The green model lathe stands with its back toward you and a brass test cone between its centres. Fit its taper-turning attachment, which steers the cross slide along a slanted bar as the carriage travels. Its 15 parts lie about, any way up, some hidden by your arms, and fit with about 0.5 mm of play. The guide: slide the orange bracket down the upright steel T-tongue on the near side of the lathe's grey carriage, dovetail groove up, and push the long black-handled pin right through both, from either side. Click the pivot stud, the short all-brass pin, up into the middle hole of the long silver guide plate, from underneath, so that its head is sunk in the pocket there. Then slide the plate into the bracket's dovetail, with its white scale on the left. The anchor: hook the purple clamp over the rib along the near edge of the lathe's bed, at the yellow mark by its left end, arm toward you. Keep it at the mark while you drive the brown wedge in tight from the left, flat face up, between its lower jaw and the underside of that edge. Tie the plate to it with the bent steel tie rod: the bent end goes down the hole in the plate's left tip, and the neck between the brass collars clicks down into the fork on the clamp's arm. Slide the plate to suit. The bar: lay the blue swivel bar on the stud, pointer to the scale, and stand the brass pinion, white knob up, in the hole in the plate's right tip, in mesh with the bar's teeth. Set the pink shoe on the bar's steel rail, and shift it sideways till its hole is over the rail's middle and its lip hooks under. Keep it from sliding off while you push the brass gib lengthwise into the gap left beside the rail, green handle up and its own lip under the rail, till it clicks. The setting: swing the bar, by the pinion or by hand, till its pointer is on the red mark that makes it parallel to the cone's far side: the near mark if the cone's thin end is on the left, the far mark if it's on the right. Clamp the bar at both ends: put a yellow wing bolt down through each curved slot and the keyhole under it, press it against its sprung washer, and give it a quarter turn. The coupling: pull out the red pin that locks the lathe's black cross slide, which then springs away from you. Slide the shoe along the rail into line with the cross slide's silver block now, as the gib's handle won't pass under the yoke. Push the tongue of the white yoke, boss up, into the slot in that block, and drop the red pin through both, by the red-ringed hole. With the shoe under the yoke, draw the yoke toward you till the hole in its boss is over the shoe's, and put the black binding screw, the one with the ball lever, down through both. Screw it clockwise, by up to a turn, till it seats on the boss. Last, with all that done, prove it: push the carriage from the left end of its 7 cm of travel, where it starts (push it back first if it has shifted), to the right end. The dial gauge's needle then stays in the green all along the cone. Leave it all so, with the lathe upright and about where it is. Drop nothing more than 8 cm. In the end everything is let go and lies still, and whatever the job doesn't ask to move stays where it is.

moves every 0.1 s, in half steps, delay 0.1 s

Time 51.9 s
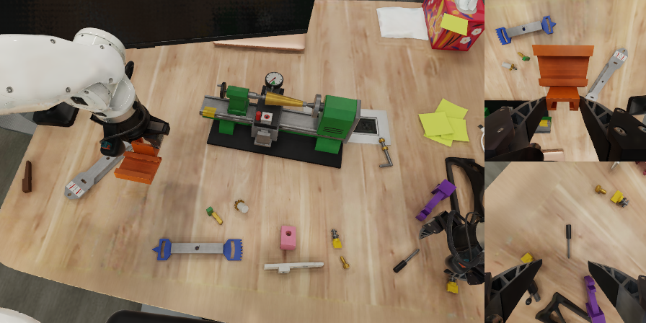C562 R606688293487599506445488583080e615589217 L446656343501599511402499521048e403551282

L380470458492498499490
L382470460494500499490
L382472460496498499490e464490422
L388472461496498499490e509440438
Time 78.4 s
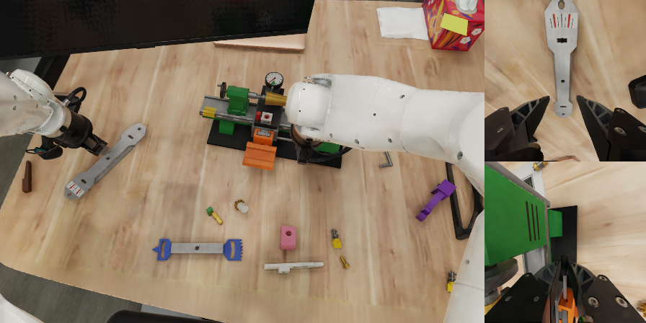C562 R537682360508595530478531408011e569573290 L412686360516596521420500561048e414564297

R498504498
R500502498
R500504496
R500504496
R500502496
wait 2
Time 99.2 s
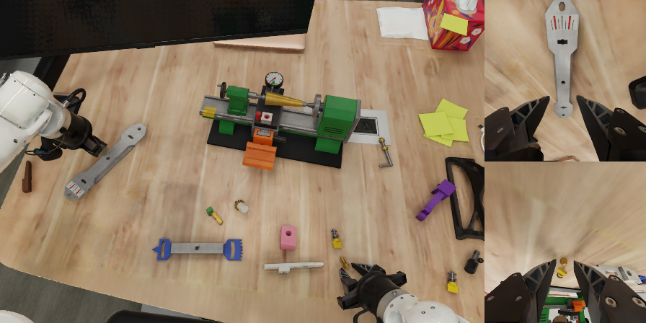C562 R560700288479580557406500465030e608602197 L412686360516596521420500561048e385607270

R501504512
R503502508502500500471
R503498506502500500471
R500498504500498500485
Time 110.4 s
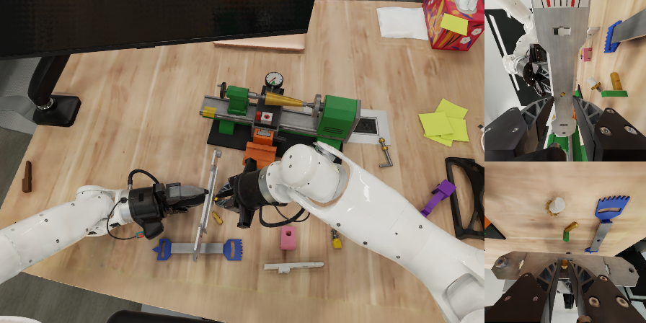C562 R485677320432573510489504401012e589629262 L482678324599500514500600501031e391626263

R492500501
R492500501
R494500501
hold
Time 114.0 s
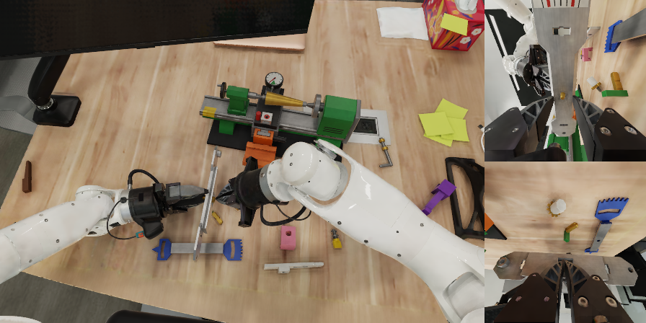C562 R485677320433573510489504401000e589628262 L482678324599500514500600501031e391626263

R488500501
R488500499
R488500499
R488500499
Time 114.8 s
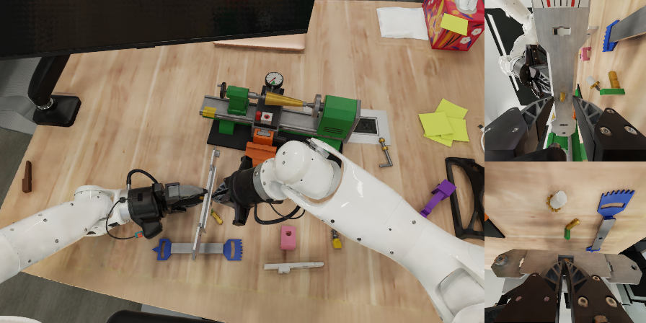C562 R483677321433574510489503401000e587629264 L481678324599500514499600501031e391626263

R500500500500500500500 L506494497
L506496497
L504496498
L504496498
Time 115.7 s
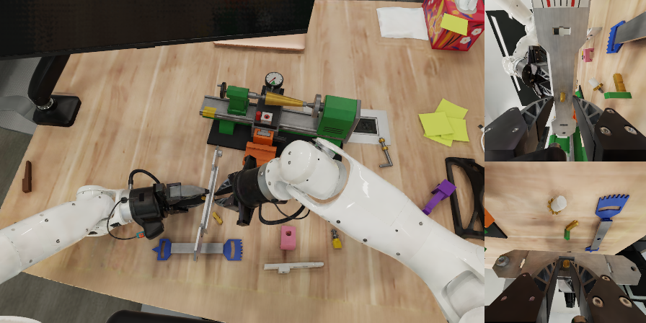C562 R486675320433574510489504401019e589628262 L483677324599499513501600501031e391626263

R528492495500500498508 L494506503
R522492497 L496504502
R518492498 L496504502
R516494498
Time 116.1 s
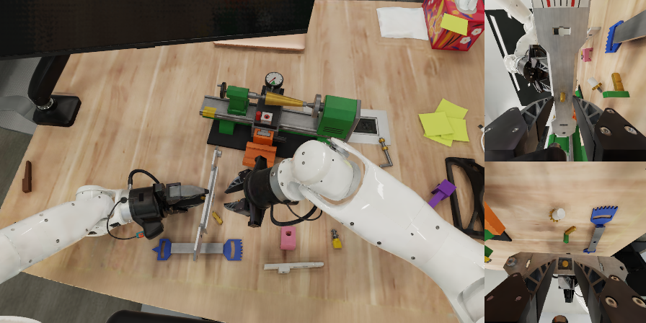C562 R491674319434574510489503401030e593626260 L482678324599499513501600501031e391626263

R514494498
R514494498
R514492498
R510494499
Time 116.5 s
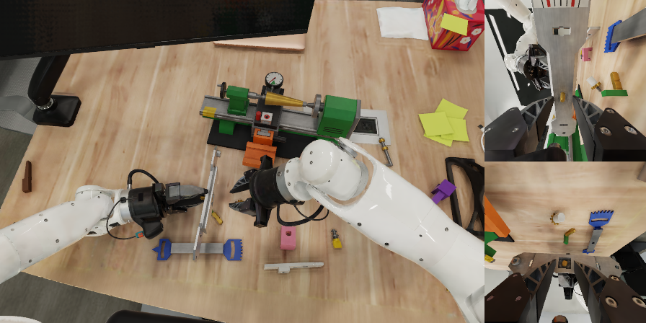C562 R493673319434574510489503401030e594625259 L482678324599500514500600501031e391626263

R504498500
hold
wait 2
R509498495498504500500
R519498492496508499500
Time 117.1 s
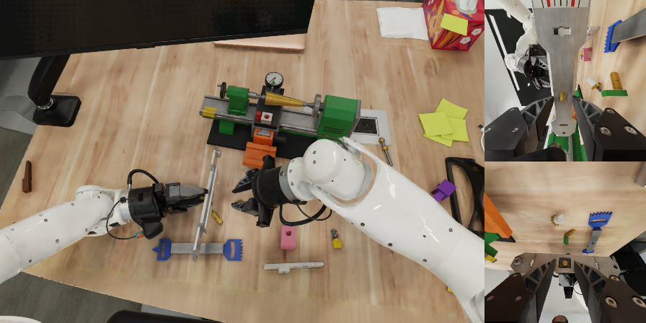C562 R494672319434574510488503401030e596624257 L482678324599500514500600501031e391626263

R548500484491516491500 L506496501502502502490
R570500475488524487500 L510492503504504503490
R595498466486534486505 L521486506511510507490
R611500456482538482505 L529482509515514510490
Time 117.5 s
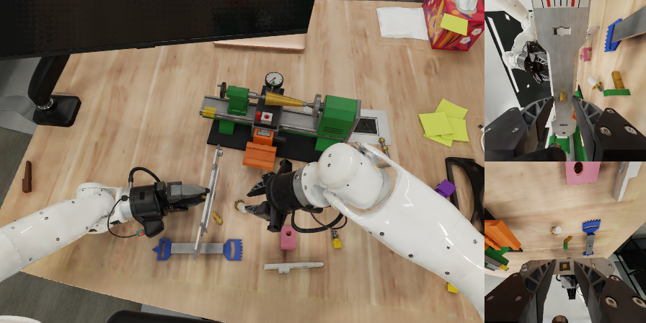C562 R504670315439578515475498403031e601621251 L483677324599502511498600504031e391625264

R621502453479540480500 L540478515522518513490
R621502453479540480500 L546478516526522517490
R623504449479540480500 L548478516526522517490
R623502449479540480500 L546482515526524517490
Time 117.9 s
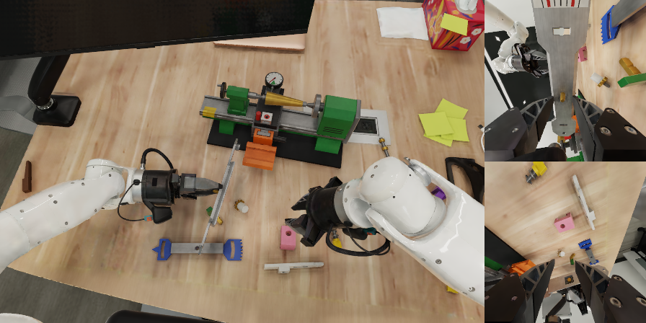C562 R526669307454587518448490415035e610612236 L491674327599512499488597520031e394624270

R634494459481542476500 L546484515526524517490
R635484469485542476500 L545486519526522517490
R635474479496544480505 L542488517526522517490
R584478494501526488505 L526492511515514510490
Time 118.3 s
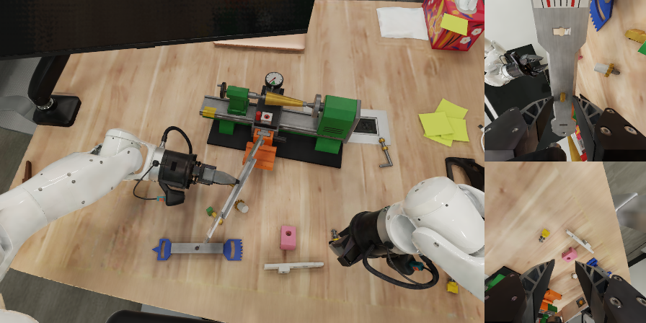C562 R550670296470594516425486436036e615592225 L500672329595527485481590540031e399623278

R534494494499508494500 L509494505506504503490
R504502498
R501504496
R500504496
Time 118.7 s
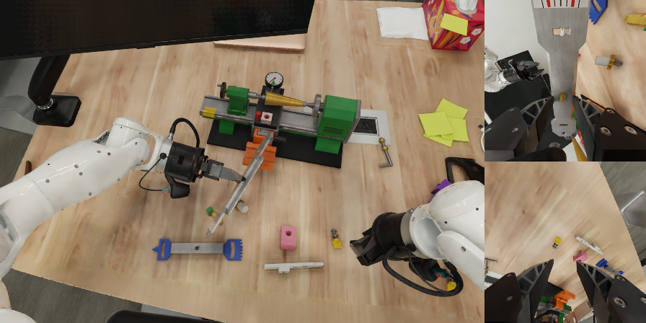C562 R557668296475595518420490441040e615588218 L502671330594530483481587545031e401622281

R500502496
hold
hold
hold
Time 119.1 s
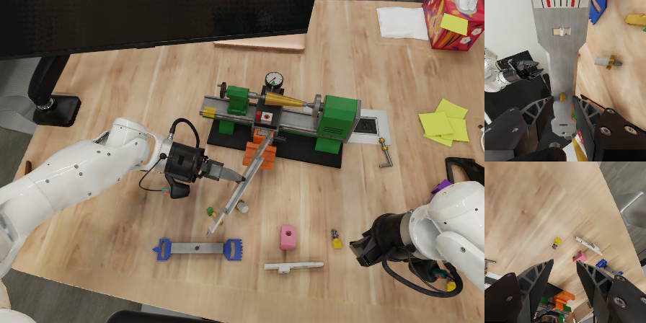C562 R557668295475595518420490441040e615587218 L502671330594530483480587546031e401622280

hold
hold
R504500501498504500500 L504496501502502502490
R508498501498506498500 L510494503504504503490
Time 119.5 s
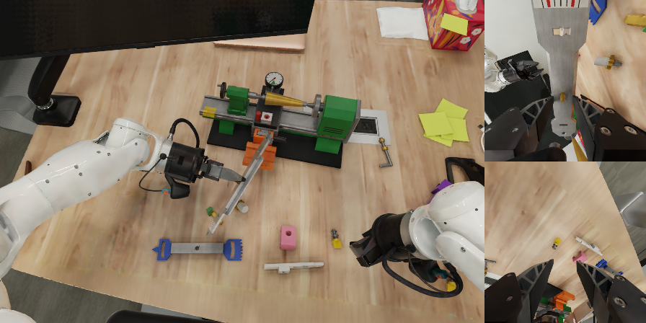C562 R557668295474595518420489442040e615587218 L502671330594531483480587546031e401622281

R518496502495512495500 L523486507511510507490
R524494497491516493500 L531482510515516510490
R531500488483520492500 L540480515522520513490
R535510476477524491500 L545482519526522517490
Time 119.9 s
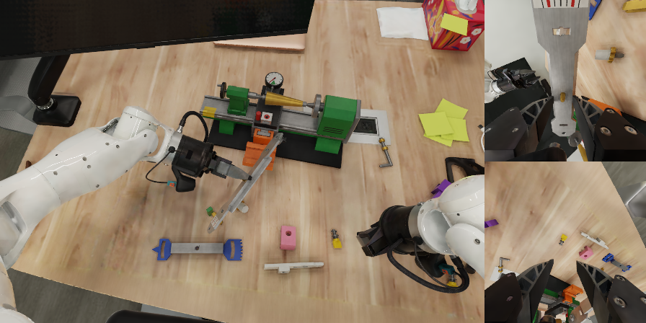C562 R561664299478595522414492449040e615584218 L506670331590538478479581555031e404621285

R544508479474530489500e492422537 L549482518528524517490e543462555
R550506478472534489500e487408542 L547486518528524517490e547454557
R552504480474534487500e480400547 L543492519529526521490
R552504482478528487500 L545492519529526521490
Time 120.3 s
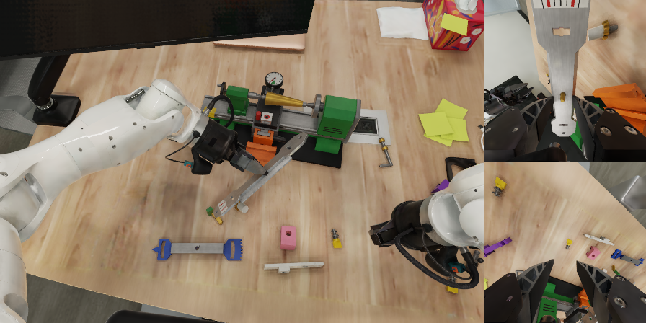C562 R568662298485598515406491468040e613572222 L515668334579554472480566573031e413614295

R547494492484526488500 L545494519528524519490
R547486502489526489500e460410539 L542496517528524519490
R544486501489524489500e453408542 L542500517528524519490
R550486498488524485500 L545500519528526519490
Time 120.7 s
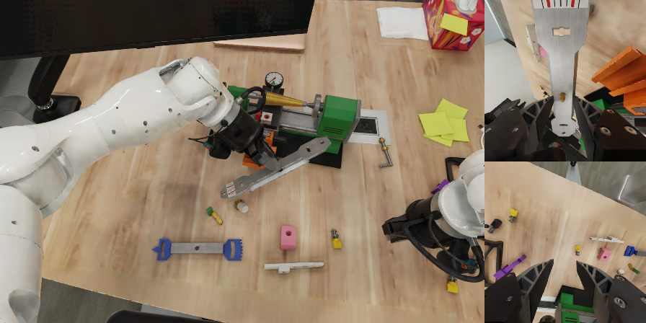C562 R576660296493600506401493488040e608557229 L524668337565571472487547587031e425607303

R540488501491520489500 L544502517528526519490e574450527
R531490502493516493500 L543502519529524521490e575450523
R520494502495510495500e467458524 L539508521531524520490
R512496503498506496500e467460524 L543510521528524519490
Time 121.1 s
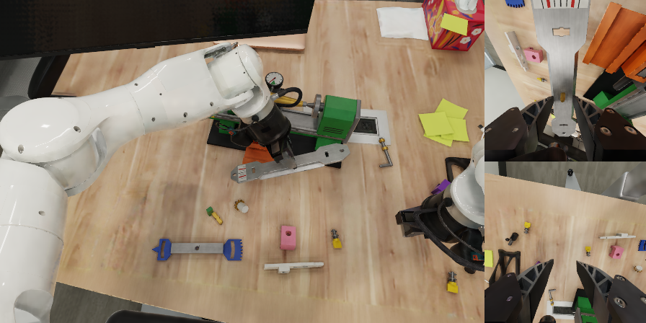C562 R582658296499600500400499502040e602547234 L532670340550584477499527596031e440599307

R512496501 L545514519529524521490
R506498501 L545514521529524521490
L543520519526522517490
Re481482510 L539528519524520517490
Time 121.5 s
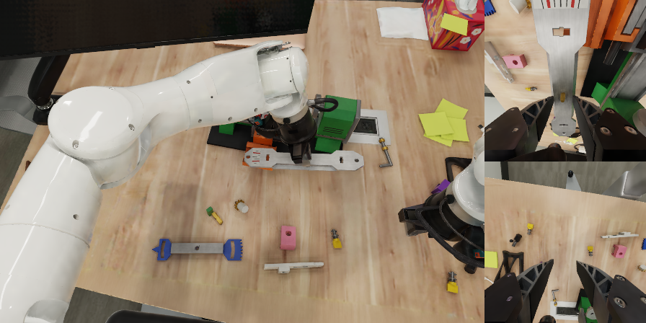C562 R584658296501600499400501504040e598543237 L541673343534593487514508599031e456595308

Re477478513 L524534513516512512490
R506500501 L515538508509504505490
L501534510
L500522504
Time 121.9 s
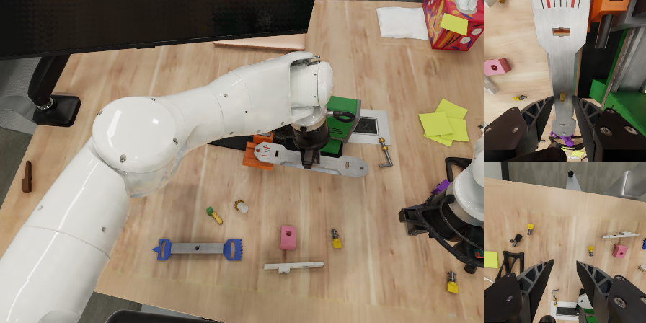C562 R584658296501600499400501504040e596541238 L546680345527596494522500598031e467596305

Re483484508 L500508504
Re483484508 L500502502
R504500498
hold
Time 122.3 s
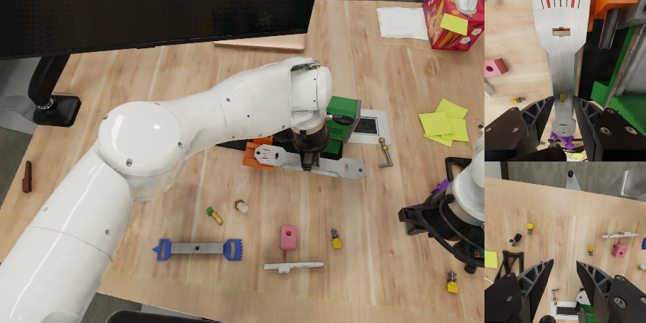C562 R584658296501600499400501504040e595539239 L546682345527596494522500598031e468598304

L499500506
L499500506
hold
hold
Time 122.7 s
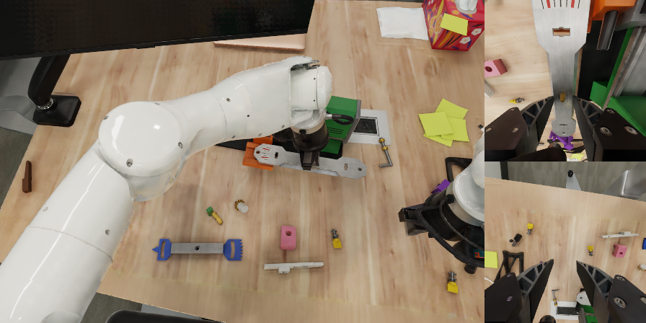C562 R584658296500600499400500504040e594539239 L546682346527596494521500598031e468598304

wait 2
L498504500
L494508499500502502490
L492508501
L494508501
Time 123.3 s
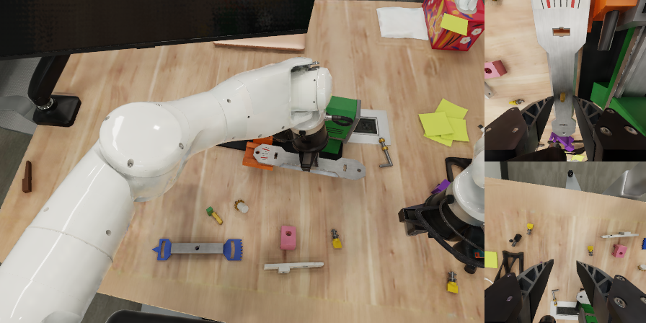C562 R584658296500600499400500504040e594539239 L545683345527596494522500598031e468598304

L494506501
L492504501
L492502503
L492502503
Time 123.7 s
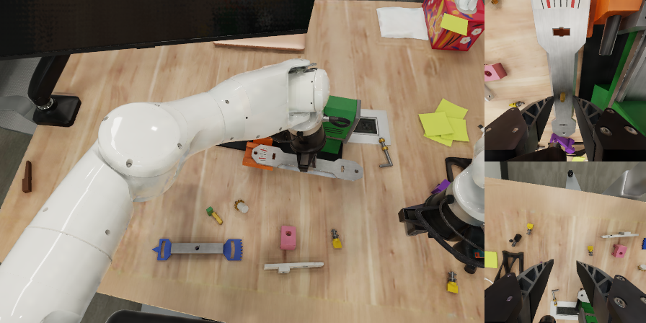C562 R584658296500600499400500504040e594539239 L544684345526596494522500598031e467598305

L494500503
hold
hold
hold
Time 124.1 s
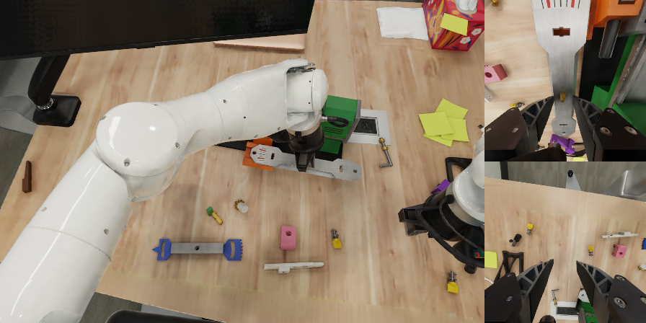C562 R584658296500600499400500504040e594539239 L544684346526596494522500598031e467598305

L496500502
L494500503
L494500503
L494500503
L492500503
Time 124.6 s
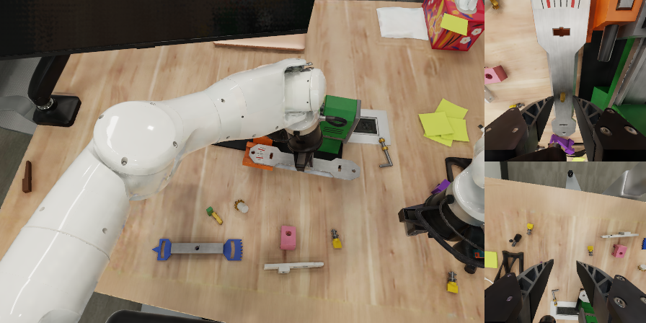C562 R584658296500600499400500504040e594539239 L543684346526596494522500598031e466598305

L490500503
L490500501
L492500501
L488500503
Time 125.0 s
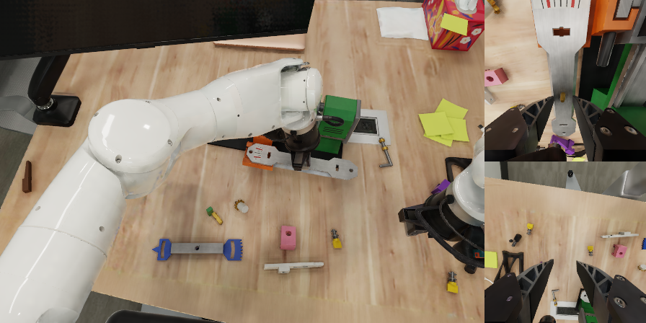C562 R584658296500600499400500504040e594539239 L541684346526596494522500597031e464598306

L484500504
L488500503
L490500503
L488500503
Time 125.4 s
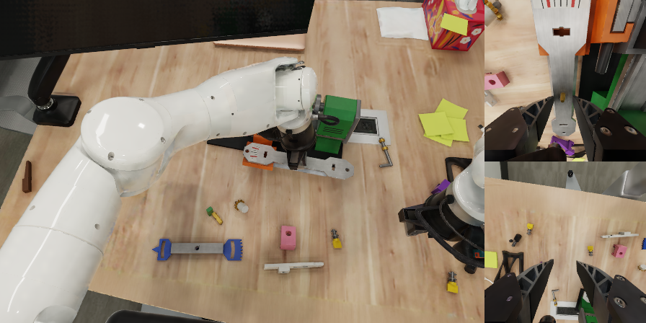C562 R584658296500600499400500504040e594539239 L539684347526596494522500598031e462598306

L486500504
L486500504
L486500504
L486500504
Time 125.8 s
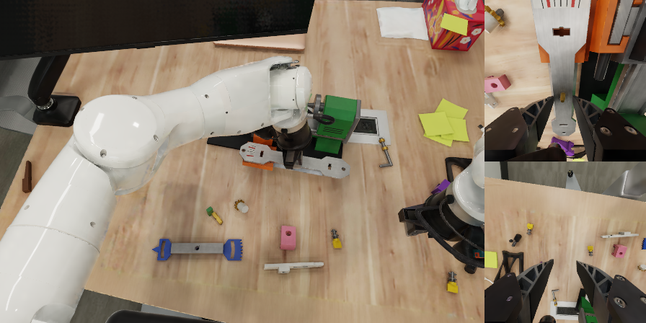C562 R584658296500600499400500504040e594539239 L537684347526596494522500598031e460597307

L486500504
L484500504
L486500504
L486500504
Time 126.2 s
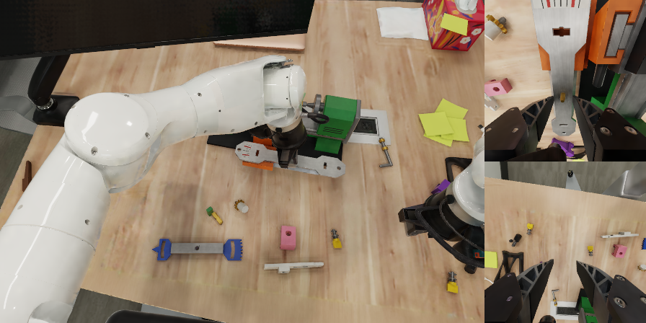C562 R584658296500600499400500504040e594539239 L534684348526596494522500598031e457597307

L486500504
L486500504
L486500504
L486500504
